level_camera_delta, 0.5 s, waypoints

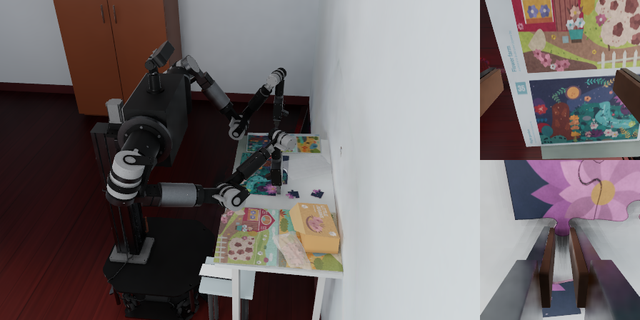R 175 1242 1571, 11 99 -1, 12 0 99, 9. L 192 1165 2018, -2 100 -1, -13 -1 -99, 74. Camera 1255, 0 56 83, 100 0 0

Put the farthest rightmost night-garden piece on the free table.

R500484500501500500495
